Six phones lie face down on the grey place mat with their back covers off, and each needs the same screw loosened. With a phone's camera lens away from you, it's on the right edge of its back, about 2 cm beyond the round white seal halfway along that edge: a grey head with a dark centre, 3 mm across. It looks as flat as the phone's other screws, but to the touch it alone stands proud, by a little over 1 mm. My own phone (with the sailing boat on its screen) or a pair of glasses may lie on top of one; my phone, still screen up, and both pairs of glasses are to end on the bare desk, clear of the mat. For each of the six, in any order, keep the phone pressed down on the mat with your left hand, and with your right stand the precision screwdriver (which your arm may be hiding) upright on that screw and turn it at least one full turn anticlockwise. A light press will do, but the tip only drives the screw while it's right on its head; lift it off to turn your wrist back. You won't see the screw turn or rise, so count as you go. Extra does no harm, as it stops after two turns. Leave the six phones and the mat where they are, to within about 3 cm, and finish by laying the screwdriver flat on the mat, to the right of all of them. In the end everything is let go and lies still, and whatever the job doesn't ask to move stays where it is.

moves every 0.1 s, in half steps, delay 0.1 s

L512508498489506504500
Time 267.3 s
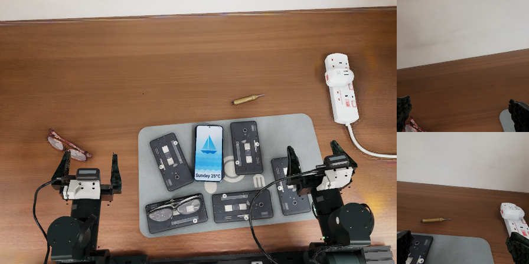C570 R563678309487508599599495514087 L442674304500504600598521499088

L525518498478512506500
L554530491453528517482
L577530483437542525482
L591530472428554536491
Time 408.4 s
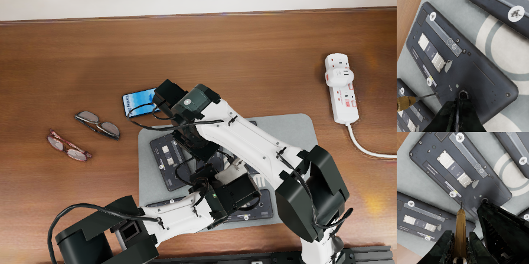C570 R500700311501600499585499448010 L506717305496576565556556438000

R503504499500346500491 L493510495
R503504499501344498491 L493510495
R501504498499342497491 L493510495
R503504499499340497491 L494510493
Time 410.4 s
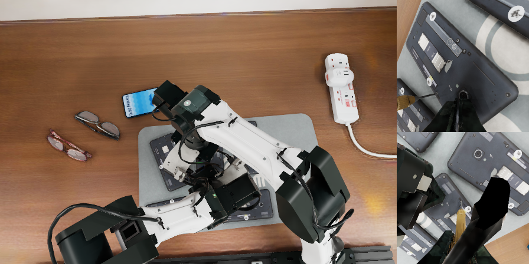C570 R499700312502600498416503554010 L506717305496576565556556438000

R503504499 L493510495
R503504499 L493510495
R504494500 L493510495
R503484499 L493510495
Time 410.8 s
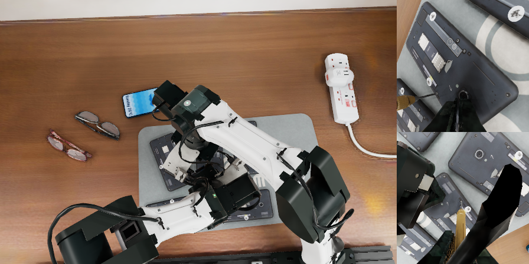C570 R499700312502600498416503554010 L506717305496576565556556438000

R502468501500500500491 L493510495
R500454504 L494510493
R496454509503540503491 L494510493
R493460512504580506491 L493510495
R496472509504622506491 L493510495
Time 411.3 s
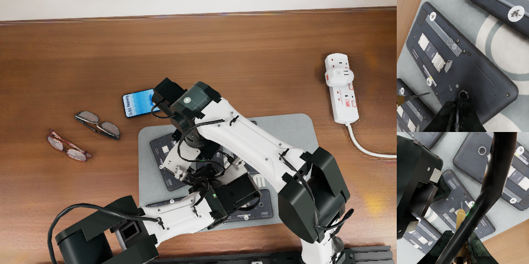C570 R501696312505600498423505564010 L506717305496576565556556438000

R499478508504646506491 L493510495
R499480508504662506491 L493510495
R500480509504670506491 L493510495
R501482507504674506491 L494510493
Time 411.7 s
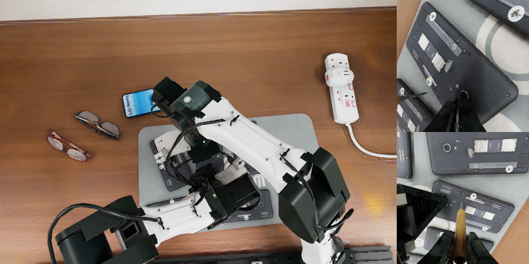C570 R501696312504600498485503599010 L506717305496576565556556438000

R501482507504676506491 L494510493
R502482505502676505491 L493510495
R502482505502676505491 L493510495
R501484507504678506491 L493510495
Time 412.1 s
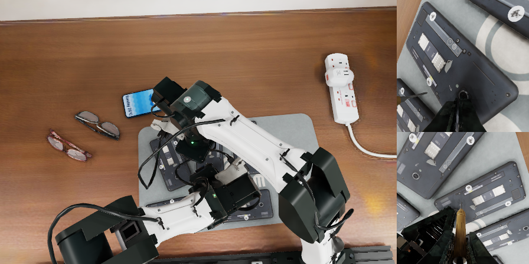C570 R501696312503600498563499578010 L506717305496576565556556438000

R500484509504678506491 L494510493
R501484507501678507491 L494510493
R500484509501678507491 L493510495
R500484509501680507491 L493510495
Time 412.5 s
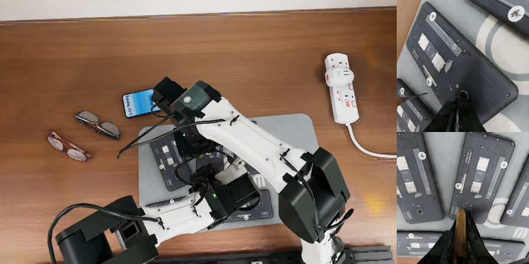C570 R501696311503600499600497505010 L506717305496576565556556438000

R502486512501680507491 L493510495
R501486513501662507491 L493510495
R501486513501642507491 L493510495
R499486513501596507491 L494510493
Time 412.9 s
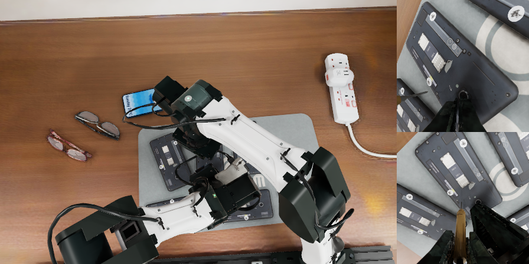C570 R501696311503600500574497432010 L506717305496576565556556438000

R497486512499560506491 L494510493
R497486512499532506491 L493510495
R497486512499518506491 L493510495
R496484514501510507491 L493510495
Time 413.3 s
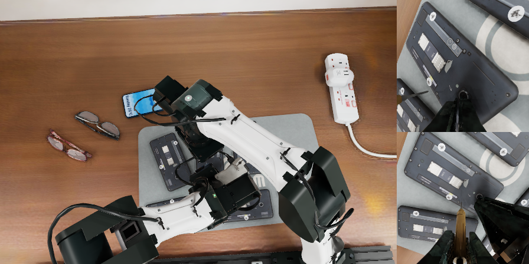C570 R501696311504600500557498418010 L506717305496576565556556438000

R496484514501508507491 L494510493
R495488511502504505491 L494510493
R494494504 L493510495
R493504497 L493510495
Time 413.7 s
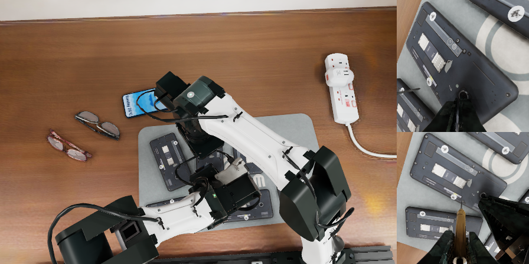C570 R501695313501600500554499416010 L506717305496576565556556438000

R491510492 L493510495
R490514487 L494510493
R491518485 L494510493
R495522482 L493510495
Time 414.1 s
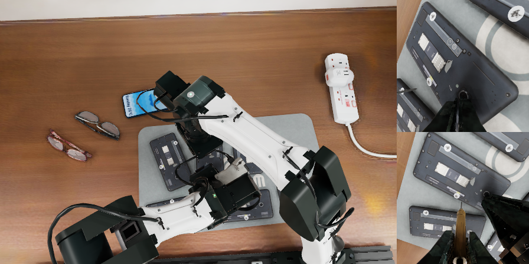C570 R500695314500600502552502415010 L506717305496576565556556438000

R496524479495496496491 L493510495
R499522478495496496491 L493510495
R500522480495496496491 L493510495
R500520480495496496491 L493510495
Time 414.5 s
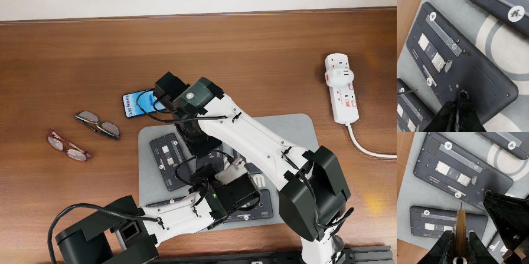C570 R499696313500600501551501414010 L506717305496576565556556438000

R499518482495496496491 L494510493
R499518482495494496491 L494510493
R499516482497494497491 L493510495
R500514485497496497491 L493510495
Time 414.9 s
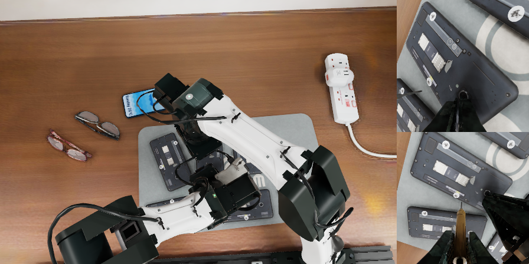C570 R499698312500600500552500415010 L506717305496576565556556438000

R500506491 L494510493
L494510493
L493510495
L493510495
R503502499 L493510495
R503504499 L494510493
R503506499 L494510493
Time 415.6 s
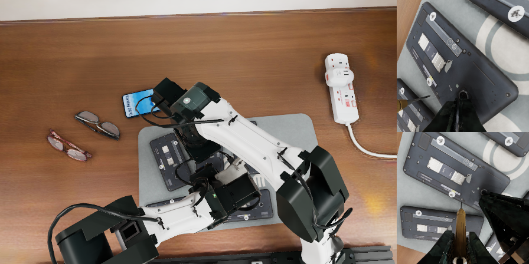C570 R499699311501600499553499415010 L506717305496576565556556438000

R500506500 L493510495
R499504502 L493510495
R499504502 L493510495
R499504502 L493510495
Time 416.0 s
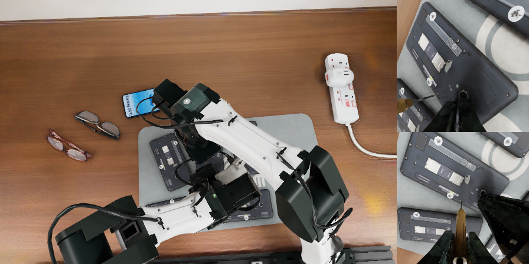C570 R500699311501600499553499415010 L506717305496576565556556438000

R499504502 L494510493
R500504500 L494510493
R500504500 L493510495
R502504501 L493510495
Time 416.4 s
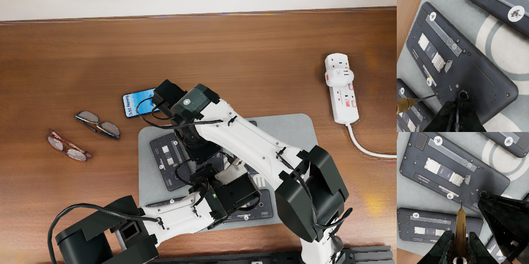C570 R500700311502600499553498415010 L506717305496576565556556438000

R500504500 L493510495
L494510493
L494510493
L493510495
L493510495
L493510495
L494510493
L494510493
L493510495
R502490501 L493510495
R502480501 L493510495
R502466501 L494510493
R499452506 L494510493
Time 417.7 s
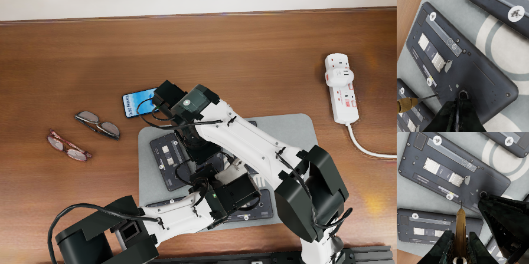C570 R500700310503600498553497415010 L506717305496576565556556438000

R502456520505498504491 L493510495
R507466534506498507491 L493510495
R510476528505498504491 L493510495
R507478525505500504491 L494510493
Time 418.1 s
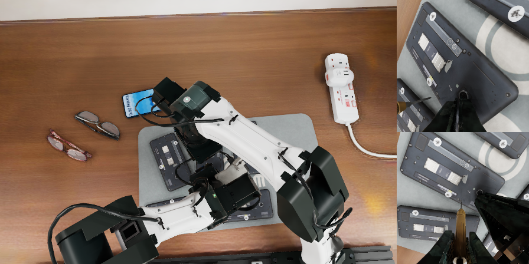C570 R501697311502600498554497416010 L506717305496576565556556438000

R503478519505502504491 L494510493
R504478517 L494510493
R504478517 L493510495
R503478519 L493510495
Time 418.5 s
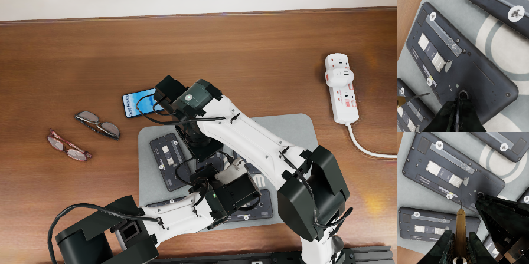C570 R501697312502600499554498416010 L506717305496576565556556438000

R501484513 L493510495
R498492506 L493510495
R495500496 L494510493
R492506494 L494510493
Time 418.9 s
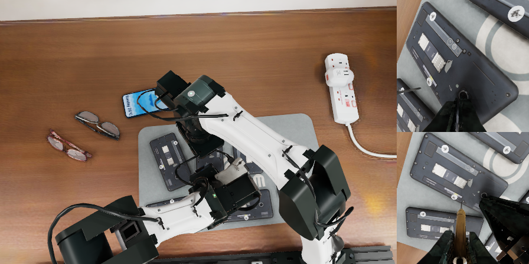C570 R501696313501600500553499416010 L506717305496576565556556438000

R491510490 L494510493
R492516488 L493510495
R493518486 L493510495
R495520482 L493510495
R496516483 L493510495
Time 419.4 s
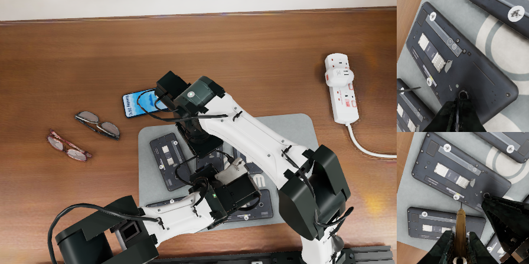C570 R500697313500600500553500415010 L506717305496576565556556438000

R498516484 L493510495
R497514486 L494510493
R497512486 L494510493
R497510486 L494510493
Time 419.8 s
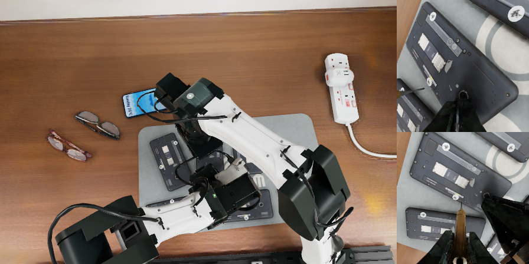C570 R500697313500600500553500415010 L506717305496576565556556438000

R497510486 L493510495
R498508488 L493510495
R499502493 L493510495
L494510493
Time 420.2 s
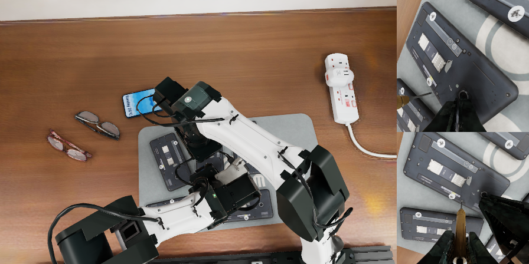C570 R500699311501600499553499415010 L506717305496576565556556438000

L494510493
L493510495
L493510495
R499500502 L493510495
R497500501 L494510493
R497502501 L494510493
R498504499 L493510495
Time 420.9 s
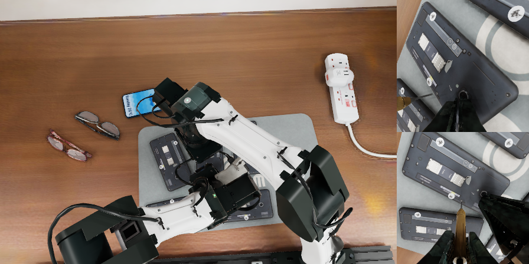C570 R499699311501600499553499415010 L506717305496576565556556438000

R498504499 L493510495
R500504500 L493510495
R499504502 L494510493
R499504502 L494510493
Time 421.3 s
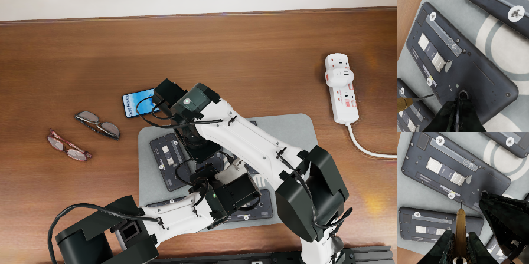C570 R499699311501600500553499415010 L506717305496576565556556438000

R502506501 L493510495
R502506501 L493510495
R503506499 L493510495
R503504499 L494510493
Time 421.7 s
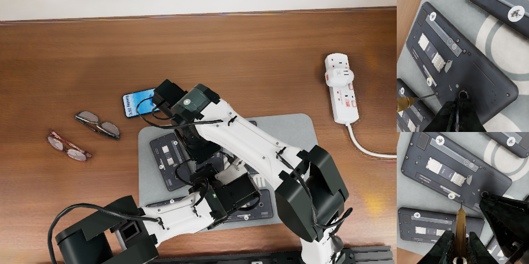C570 R499700311501600500553499415010 L506717305496576565556556438000

R503504499 L494510493
R503504499 L494510493
R503504499 L493510495
R503504499 L493510495
R502504501 L493510495
L494510493
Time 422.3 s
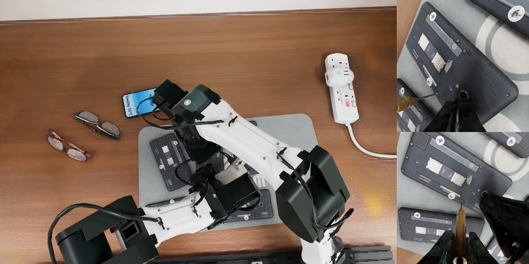C570 R499700311501600500553500415010 L506717305496576565556556438000

L494510493
L493510495
L493510495
L493510495
L494510493
L494510493
R500502500498478499491 L494510493
R500502500499456497491 L493510495
R500502500501416498491 L493510495
R500504500501384498491 L493510495
R502504501499362497491 L494510493
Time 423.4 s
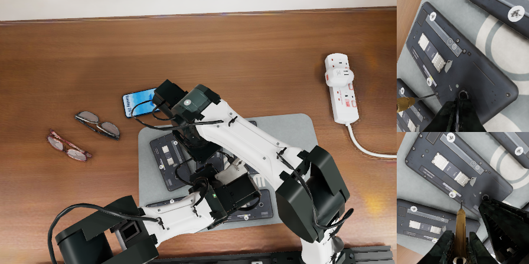C570 R499700311500600500576500435010 L506717305496576565556556438000

R502502501499352497491 L494510493
R502502501501346498491 L494510493
R502502501501344498491 L493510495
R502502501501342498491 L493510495
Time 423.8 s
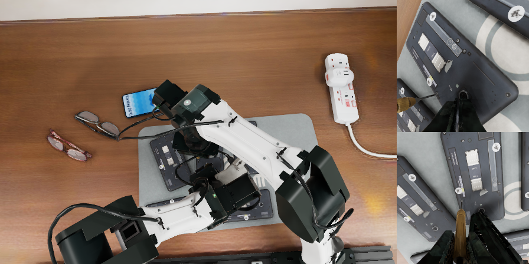C570 R500700311500600499600500500010 L506717305496576565556556438000

R502502501501342498491 L493510495
R502504501501342498491 L494510493
R500502500501340498491 L494510493
R500502500501340498491 L493510495
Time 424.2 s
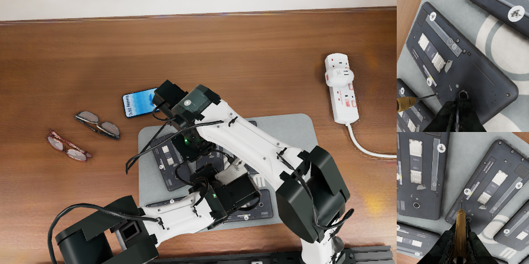C570 R500700311500600498573501569010 L506717305496576565556556438000

R499502502501340498491 L493510495
R499502502501340498491 L493510495
R499502502501342498491 L494510493
R499502502500342500491 L494510493
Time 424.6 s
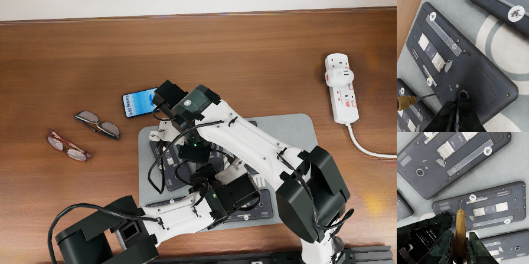C570 R500700312501600498505502600010 L506717305496576565556556438000

R499502502500342500491 L493510495
R500502500500340500491 L493510495
R500502500500340500491 L493510495
R500502500500384500491 L494510493
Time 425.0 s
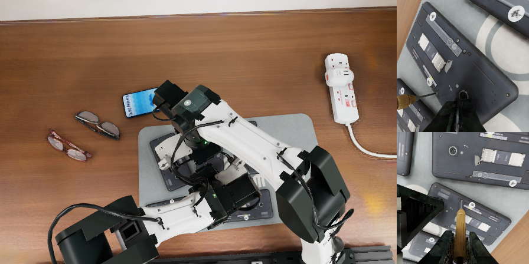C570 R499700312502600498435503576010 L506717305496576565556556438000

R500502500500428500491 L494510493
R500502500500464500491 L494510493
R500502500500482500491 L493510495
R500502500500490500491 L493510495
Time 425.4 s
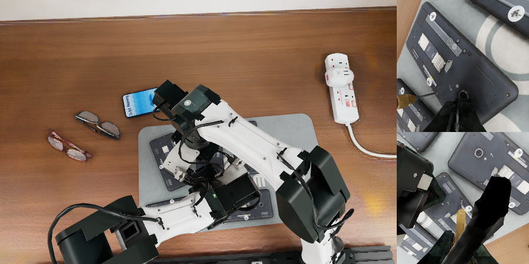C570 R499700312502600498416503554010 L506717305496576565556556438000

R500504500498494499491 L493510495
L494510493
L494510493
R500498500 L493504491
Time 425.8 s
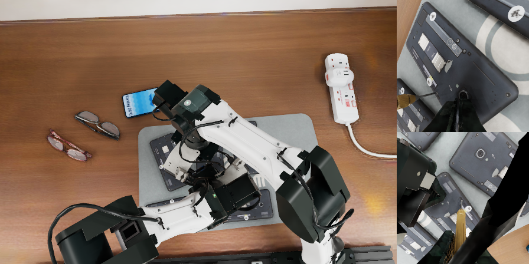C570 R499700312502600498415503553010 L506717305496576565556556438000

R500492500 L493498486
R497478501 L493478475
R497464503 L495460467
R497450507501504503491 L503442464
R492444514504512506491 L515424470504498486500
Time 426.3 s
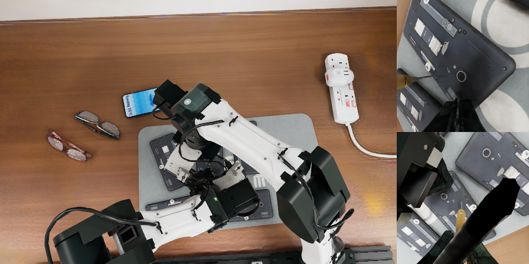C570 R501697311505600497415506553010 L502717299490579561549557434000

R502450520504542506491 L524422484508496482500
R512458527504572506491 L530428496510496478500
R529468534504610506491 L533440505511494479500
R540472544506640507491 L533446510511496481500
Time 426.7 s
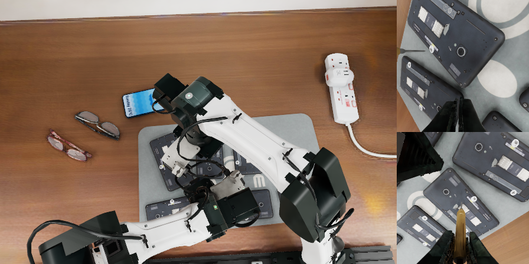C570 R503694313505600497432506573010 L501712295490579560550557434000

R547474542507656505491 L532450512511496481500
R549474537507664505491 L529452513510496482500
R551476533507668505491 L529452513510496482500
R553474529507670505491 L529452513510498482500
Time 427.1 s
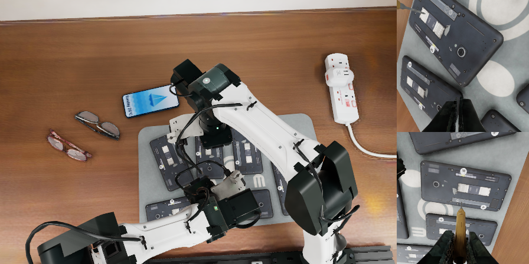C570 R512694319505600496502504600010 L502711295490579561551556435000

R554472526507672505491 L537462514506506485500
R554472526508672506491 L538482512504514491500
R555472524508672506491 L560500517501538498500
R552474525510672507491 L581510520497558501500
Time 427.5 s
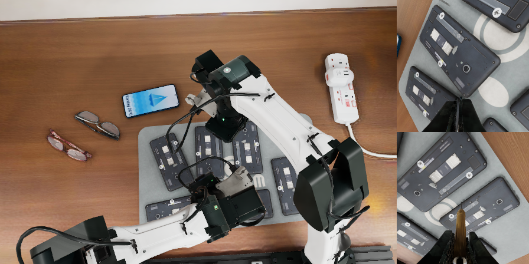C570 R521695322504600495575500566010 L509706297502577564553554435000

R553474523511672505491 L590524524498570510500
R552474520509672504491 L589538526497574516500
R552474520508672506491 L571550533498558519500
R552474520510672507491 L557554535497544516500
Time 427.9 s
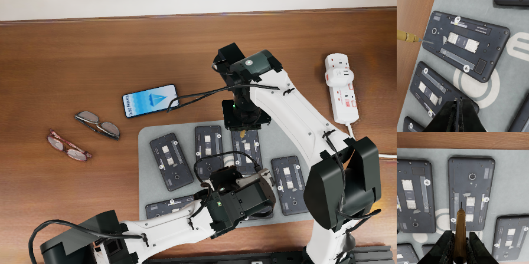C570 R530695325504600495599496488010 L525708302523575562531555422000

R551474518510672507491 L539554530496528514500
R550474515511672505491 L526554526495518511500
R545476511509660504491 L514548517497510507500
R541480511509648504491 L507542514498506504500
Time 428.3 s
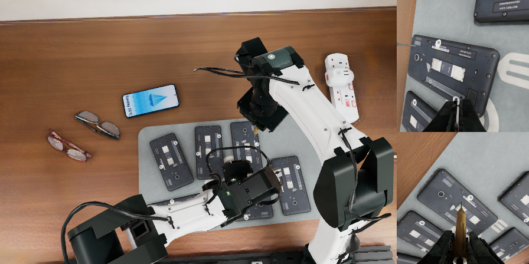C570 R539695327504600496558494419010 L530715305526576559521555419000

R530482511508612506491 L500534509498504504500
R520482509508580506491 L497532507498504506500
R508480506508548506491 L493530506496504505500
R502476505508528506491 L493526506496502505500
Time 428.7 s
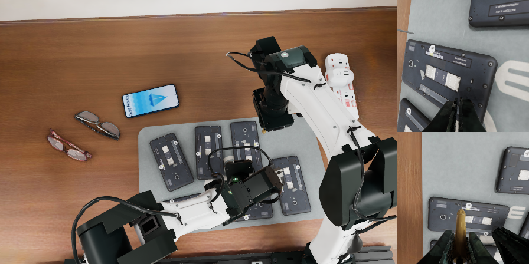C570 R543696327504600495517495402010 L532716306527576559520556419000

R500474504508516506491 L491524505496502505500
R499474506508510506491 L491524505496502505500
R499474506508508506491 L491524505496502505500
R499474506508506506491 L491524505496502505500
